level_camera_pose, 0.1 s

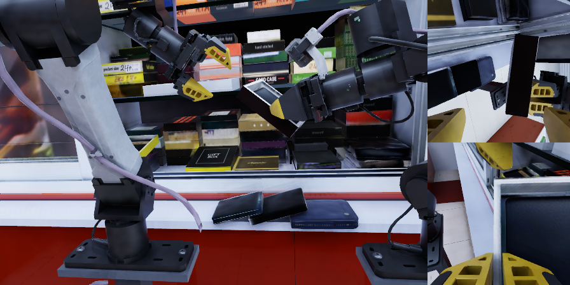R 108 62 529, -84 25 48, 48 -7 87, 6. L 5 6 599, 78 63 3, 61 -75 -25, 62. Camera 257, -2 21 98, 100 8 0
R527515382416525548548493587006 L501501400578563503561425475062

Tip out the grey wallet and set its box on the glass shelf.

R525517380413527541542495591003 L503502398579560491556422473062
